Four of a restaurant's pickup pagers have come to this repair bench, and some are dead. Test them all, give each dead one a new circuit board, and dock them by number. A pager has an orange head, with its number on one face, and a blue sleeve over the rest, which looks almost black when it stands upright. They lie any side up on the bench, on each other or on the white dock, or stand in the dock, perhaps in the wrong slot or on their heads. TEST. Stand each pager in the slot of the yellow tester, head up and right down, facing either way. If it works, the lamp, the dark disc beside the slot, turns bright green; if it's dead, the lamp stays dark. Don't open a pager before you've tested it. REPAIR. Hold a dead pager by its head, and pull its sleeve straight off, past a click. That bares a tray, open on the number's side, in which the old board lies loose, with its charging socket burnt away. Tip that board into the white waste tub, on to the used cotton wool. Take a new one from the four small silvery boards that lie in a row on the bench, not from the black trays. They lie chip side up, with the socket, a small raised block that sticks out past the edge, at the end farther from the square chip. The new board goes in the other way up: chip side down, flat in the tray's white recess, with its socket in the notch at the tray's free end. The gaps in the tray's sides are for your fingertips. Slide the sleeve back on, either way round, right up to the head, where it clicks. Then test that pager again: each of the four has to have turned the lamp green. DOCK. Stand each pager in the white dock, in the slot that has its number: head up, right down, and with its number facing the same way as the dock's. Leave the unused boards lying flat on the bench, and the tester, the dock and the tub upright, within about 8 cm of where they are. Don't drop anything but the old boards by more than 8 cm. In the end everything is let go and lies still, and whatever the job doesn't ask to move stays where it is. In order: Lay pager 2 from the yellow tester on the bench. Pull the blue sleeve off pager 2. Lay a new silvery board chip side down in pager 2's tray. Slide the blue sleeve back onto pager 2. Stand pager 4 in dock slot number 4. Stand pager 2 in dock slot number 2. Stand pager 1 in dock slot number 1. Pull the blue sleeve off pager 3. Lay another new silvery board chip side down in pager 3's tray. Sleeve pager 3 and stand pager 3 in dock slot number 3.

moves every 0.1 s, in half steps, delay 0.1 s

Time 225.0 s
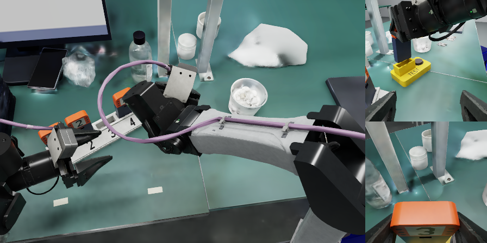C559 R510637355517540590598506479053 L471637313587512548548502412059

R504520499
R502526498495502495490
R502532498493500493490
R502534498494500491490
R502538498494500491490
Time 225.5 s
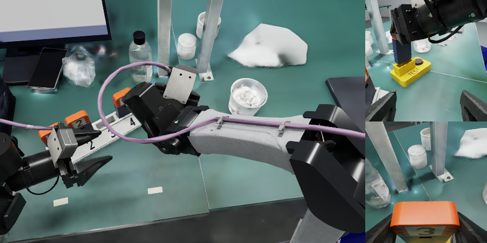C559 R510639355518540590597507478053 L471637313587512548548502412059

R502542498492500488490
R502552498490500488490
R505556497490500486490
R502554498490498486490
R500550498492498486490
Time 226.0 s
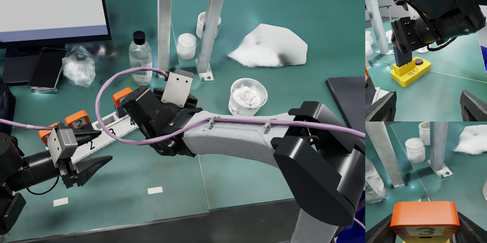C559 R509644355519542589597502478053 L471637313587512548548502412059

R498534500496498491490
R498520502499496494490
R498508502
R498506500500496498490
R500510498
